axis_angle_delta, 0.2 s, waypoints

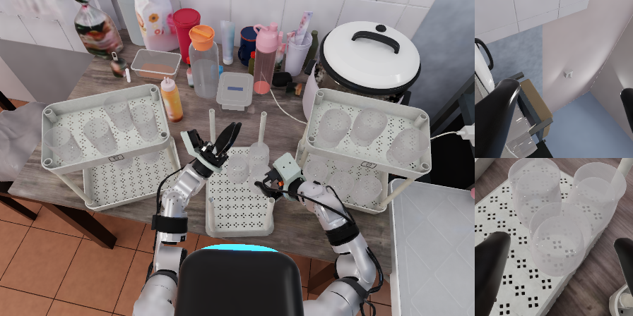R 385 -98 154, 64 52 -57, 63 -78 0, 73. L 406 3 349, 60 -60 53, -56 16 81, 72. Camera -4 6 907, 51 -1 -86, 1 -100 2

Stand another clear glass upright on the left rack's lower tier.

right position: 2.1 1.9 -3.6; rotation: -0.03 -0.42 -0.91 0.6; gripper: 7.2
left position: 0.0 0.1 0.0; rotation: -0.76 -0.21 0.62 0.2; gripper: 7.2
